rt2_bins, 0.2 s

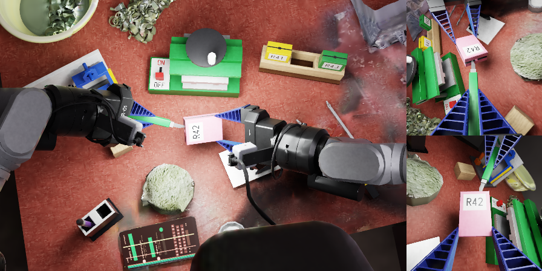R 383 -29 96, 38 78 -50, 83 -4 56, 54. L 411 110 134, 1 -72 -69, -79 42 -44, 16. Camera 133 36 1120, 23 -3 -97, -12 -99 0

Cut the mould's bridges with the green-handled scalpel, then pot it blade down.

0 128 128 128 128 127 129 222 128 128 128 128 128 128 255
